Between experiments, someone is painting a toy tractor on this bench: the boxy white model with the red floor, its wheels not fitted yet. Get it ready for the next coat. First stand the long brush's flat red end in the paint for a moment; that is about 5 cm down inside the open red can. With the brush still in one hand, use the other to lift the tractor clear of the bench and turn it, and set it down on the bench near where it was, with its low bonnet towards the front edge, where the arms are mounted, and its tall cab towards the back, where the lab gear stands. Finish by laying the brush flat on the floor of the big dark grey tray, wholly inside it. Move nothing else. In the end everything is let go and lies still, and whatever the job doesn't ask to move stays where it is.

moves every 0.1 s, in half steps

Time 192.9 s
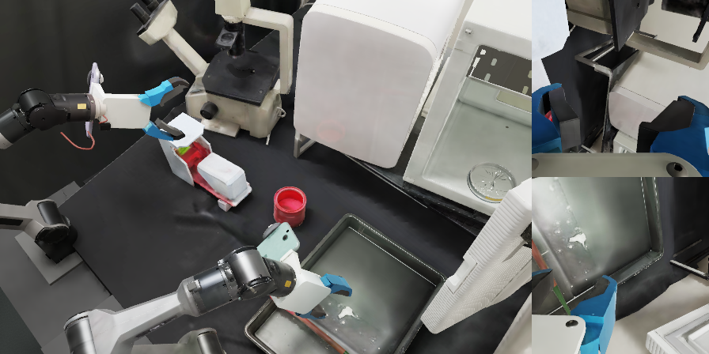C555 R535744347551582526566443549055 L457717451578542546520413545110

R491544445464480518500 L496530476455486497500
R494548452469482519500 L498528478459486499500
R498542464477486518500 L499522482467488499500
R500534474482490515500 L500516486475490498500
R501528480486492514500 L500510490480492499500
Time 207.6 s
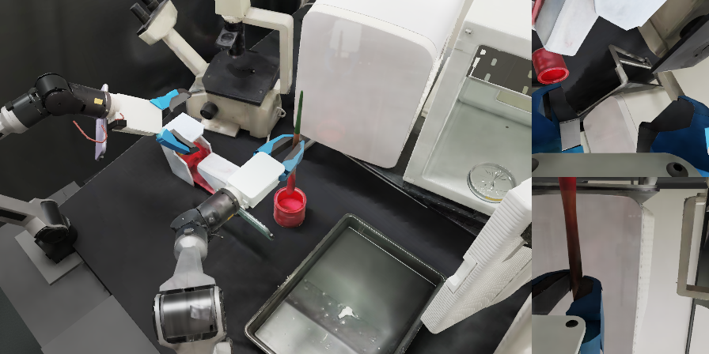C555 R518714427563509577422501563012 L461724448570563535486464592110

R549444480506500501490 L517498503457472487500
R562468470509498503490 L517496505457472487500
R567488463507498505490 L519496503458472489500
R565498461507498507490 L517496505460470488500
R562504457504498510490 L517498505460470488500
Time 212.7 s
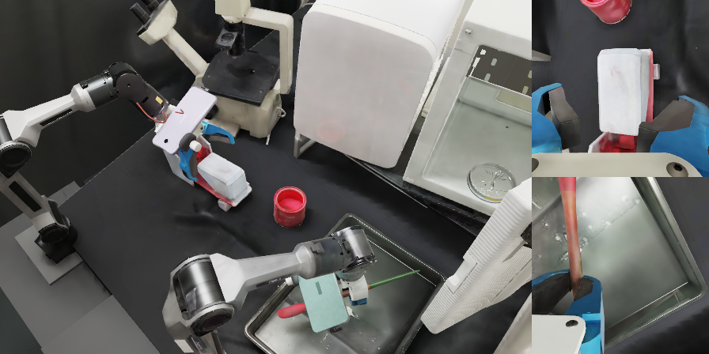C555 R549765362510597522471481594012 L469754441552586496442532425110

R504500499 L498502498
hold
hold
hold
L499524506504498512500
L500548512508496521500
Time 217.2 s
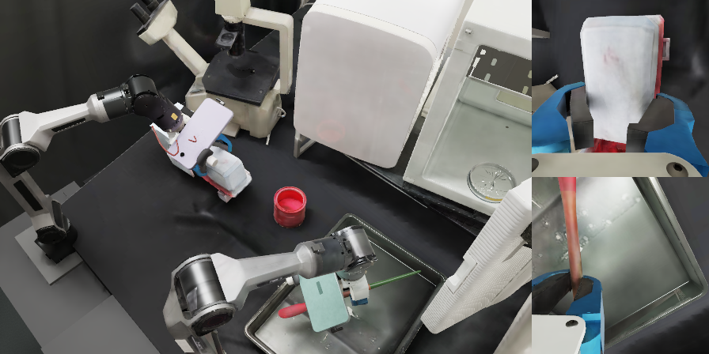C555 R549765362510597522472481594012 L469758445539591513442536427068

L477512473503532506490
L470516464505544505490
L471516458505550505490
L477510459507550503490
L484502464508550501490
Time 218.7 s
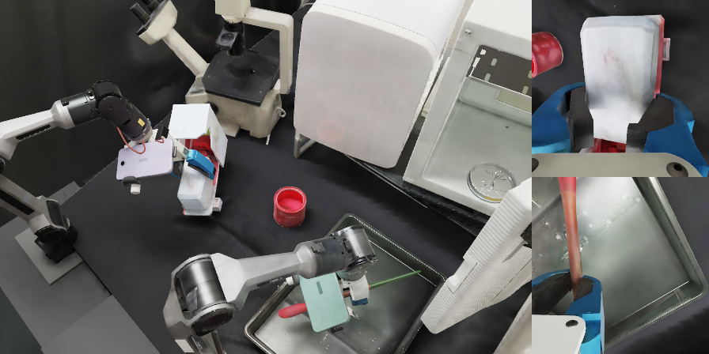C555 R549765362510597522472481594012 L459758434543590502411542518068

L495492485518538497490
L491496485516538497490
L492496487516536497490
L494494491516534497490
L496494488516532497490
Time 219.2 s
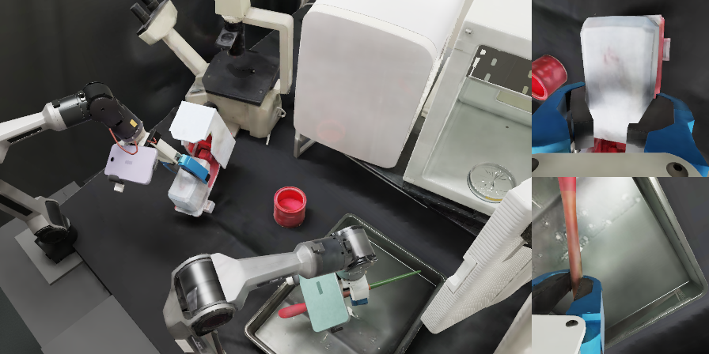C555 R549765362510597522472481594012 L457757433544590503420538545068

L496494490514530498490
L495496493514530498490
L493498495514528498490
L493500495512528500490
L495502495510526500490
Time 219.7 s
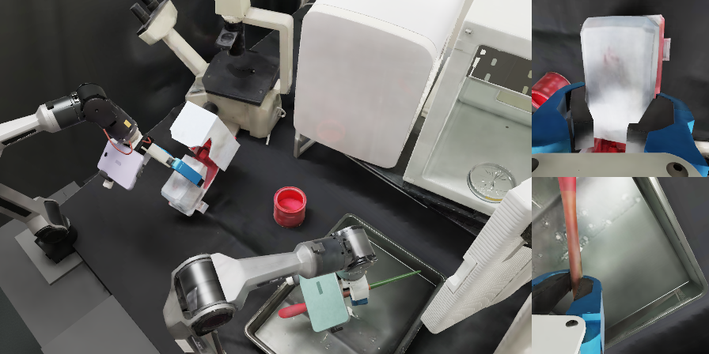C555 R549765362510597522472481594012 L455757433545589504430532564068

L493506495510524500490
L489512494508524501490
L494520501505522503490
L500526510503520506490
L517526515495510507490
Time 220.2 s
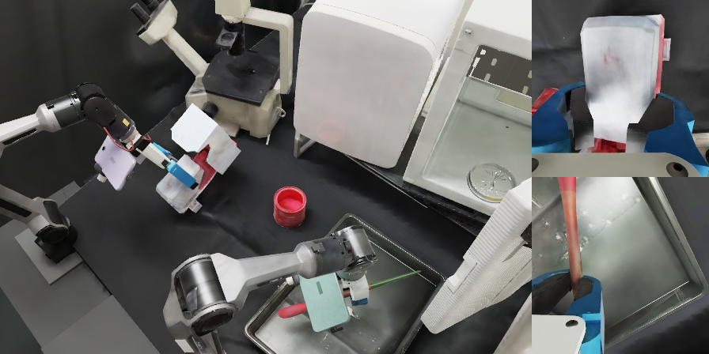C555 R549765362510597522472481594012 L452761436542591504440524576068

L529528517489502508490
L537522516487494504490
L537520516487490504490
L531526513487490506490
L525532514487490506490
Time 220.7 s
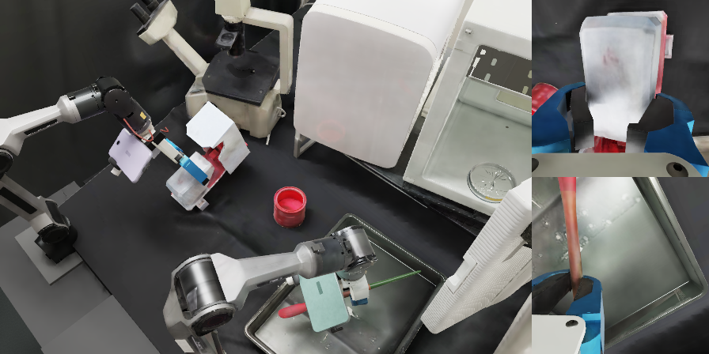C555 R549765362510597522472481594012 L458763440540592502438526574068

L520538511487492508490
L516542510487492508490
L508538501487494508490
L499534492489498508490
R492520501490490504490 L491532483489500510540
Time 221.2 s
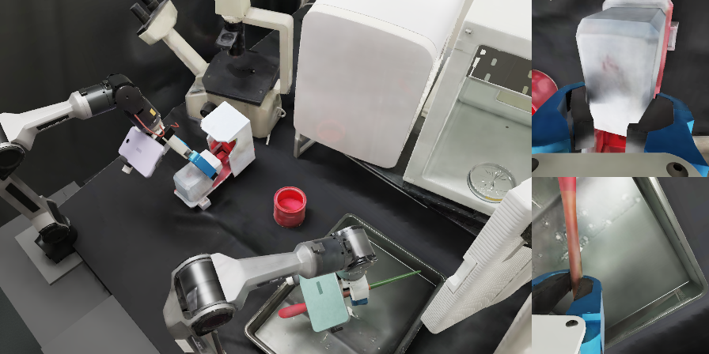C555 R549766362510597522471482594012 L462764444540591502434528569070

R484538503481480505490 L489530482489502510540
R490556489471480507490 L489528484489502510536
R502562477464484506490 L489526484491502508516
R516552471465494500490 L487500480496502503500
R524540472467500495490 L487476480501502496500
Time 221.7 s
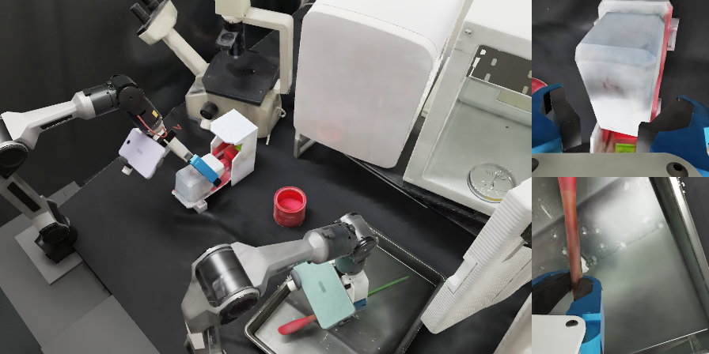C555 R548777360504600502461500592012 L461766443538593500434527570108

R525526482474502492490 L480448475506502489500
R524516488480504491490 L478432475512502484500
R519510495489502492490 L480438475510502486500
R518506497493502493490 L482448479508502487500
R514504500495502495490 L483460485506500489500
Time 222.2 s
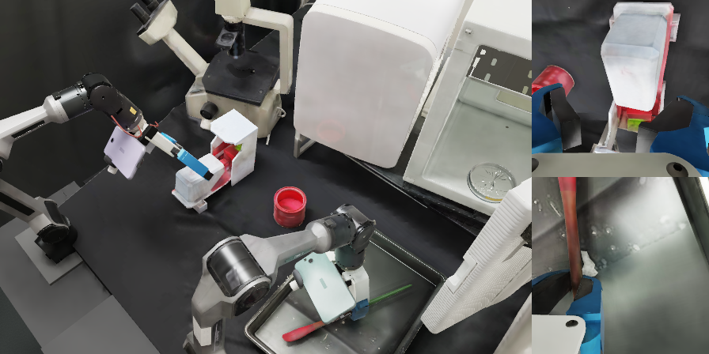C555 R550781357507599490462512592012 L458754440548588506438529573108

R512504500497502494490 L486466488505500491500
R512502500 L490472489503500491500
R510502500 L492476489503500493500
R508502501 L492480491501500494500
R506504499498500498490 L492482491501500494500
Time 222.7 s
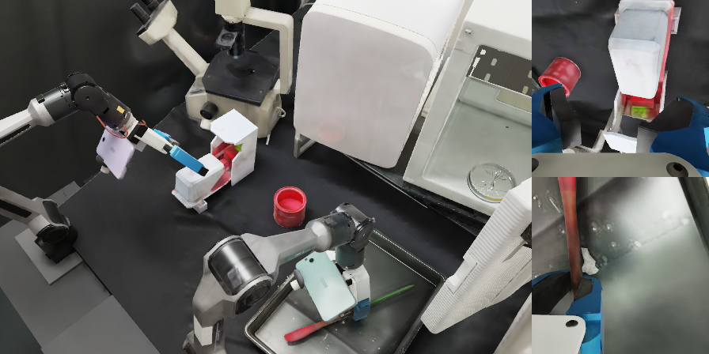C555 R551781358509599489462514592012 L457748439552585508439530574108

R506504499 L494484491
R506504499 L494484489501500494500
R506500501 L494486491
R506500501 L497490492
R504500501 L499494494
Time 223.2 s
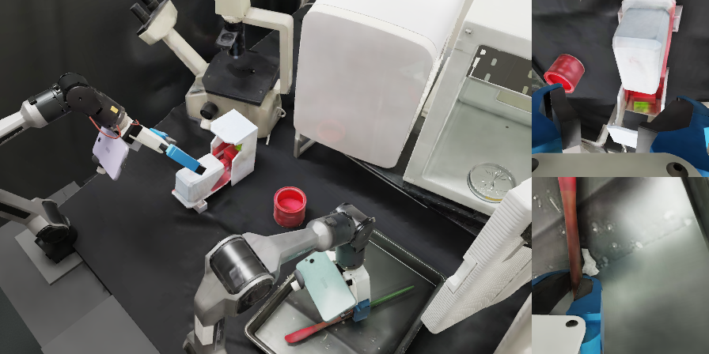C555 R551782357509599488462515591012 L456746438554583509440531574108

R504500501 L499498494
L499498494
L501498494
L499498494
hold
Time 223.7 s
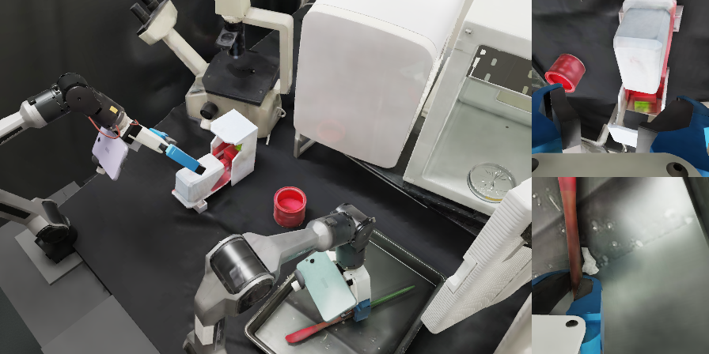C555 R552782357509599488462515591012 L456745437555583509440531574108

hold
hold
hold
hold
R500500500500500498525
R500500500500500498525
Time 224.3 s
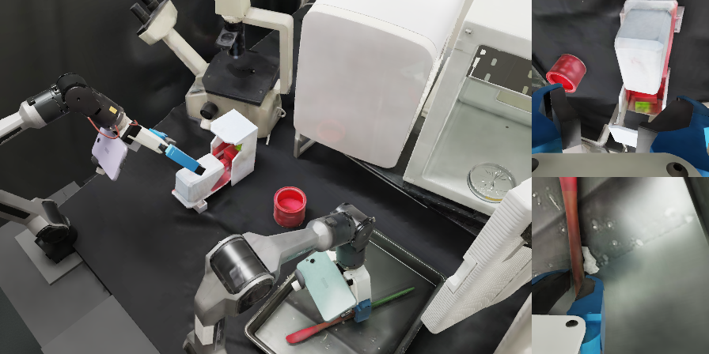C555 R552782357510599488463515592025 L456745437555583509441531574108

R498500500500500500518
R496500499
R496500499
R496500499
R496500499
R500478500501500496500
R502456502505500491500
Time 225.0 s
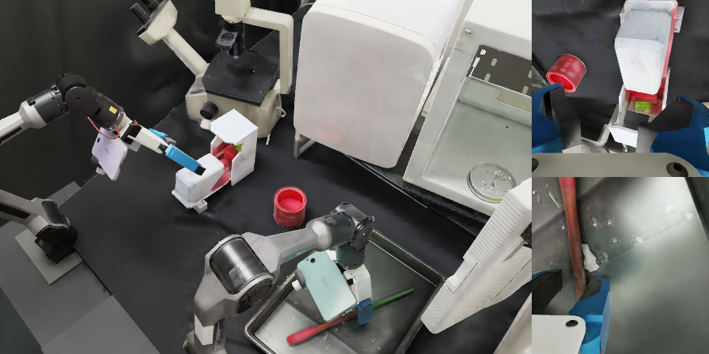C555 R553780358511599488463515592035 L456745437555583509441531574108

R509420503511498482500
R512396502514496475500
R514382502517496471500
R514380500515494469500
R510420498509496480500
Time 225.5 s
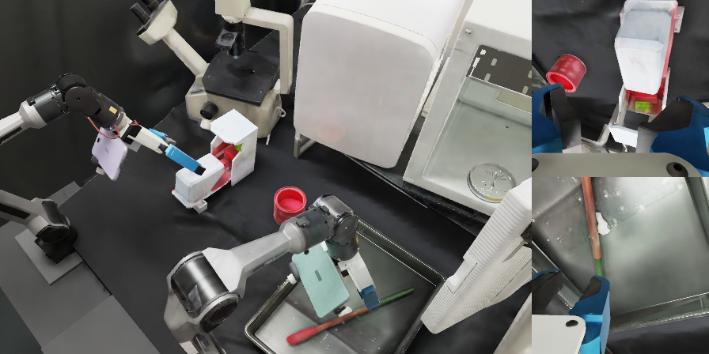C555 R555760359529596500464511593035 L456745437555583509441532574108

R506458497504496489500
R502484498
R502492498
R502494500
R502496500
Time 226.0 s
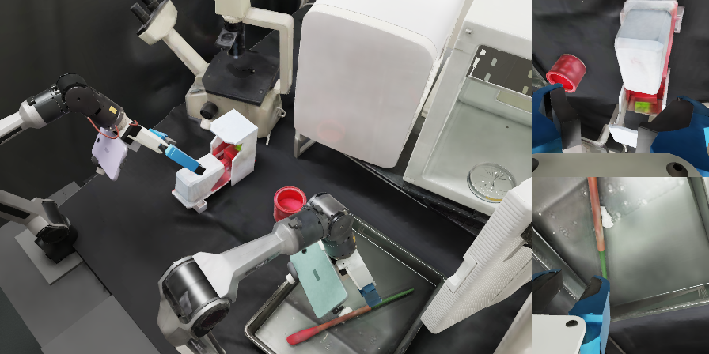C555 R555757359531595501463511592035 L456745437555583509440532574108

hold
hold
hold
hold
hold
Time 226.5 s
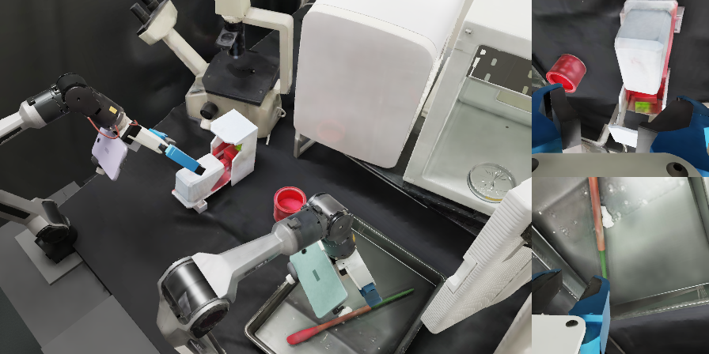C555 R555757359531595501463511592035 L456745437555583509440532574108

hold
hold
hold
hold
hold
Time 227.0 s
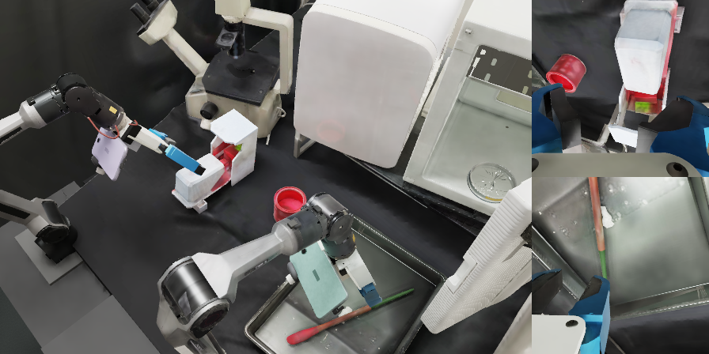C555 R555757359531595501463511592035 L456745437555583509440532574108

hold
hold
hold
hold
hold
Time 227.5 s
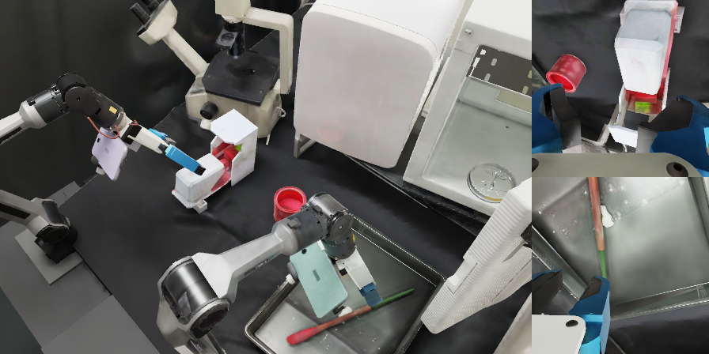C555 R555757359531595501463511592035 L456745437555583509440532574108

done
